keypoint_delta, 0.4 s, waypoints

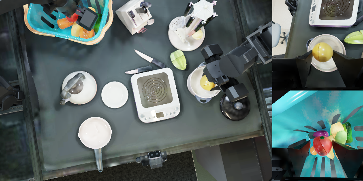R -223 637 321, -13 96 26, 85 24 -48, 61. L 247 624 70, -29 88 -37, -37 26 89, 46. Camera 702, 0 100 7, 100 0 0

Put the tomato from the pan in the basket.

R500470500503502499496499503 L500500500517489460483512540
